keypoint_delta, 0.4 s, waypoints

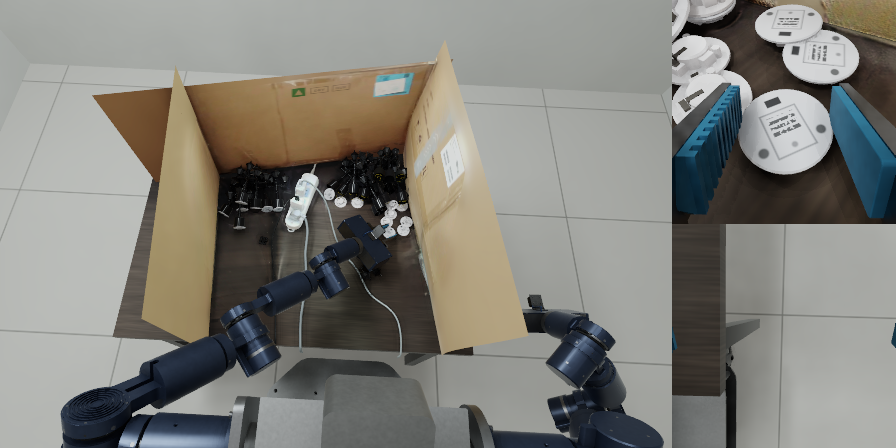R 482 1057 211, 0 95 32, 100 1 -1, 92. L 186 1200 492, 69 54 49, 57 1 -82, 37. Camera 1221, 2 92 40, 100 -2 0

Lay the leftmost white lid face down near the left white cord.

R502499500 L501499500505502490491502510
